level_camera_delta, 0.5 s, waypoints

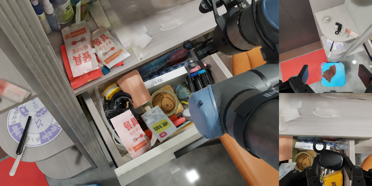R 162 628 394, -22 91 35, 85 0 52, 49. L -409 247 10, -11 86 49, 98 2 17, 88. Camera 891, 0 92 40, 100 0 0

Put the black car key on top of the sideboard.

R505504593497500503460 L500500500500500500501
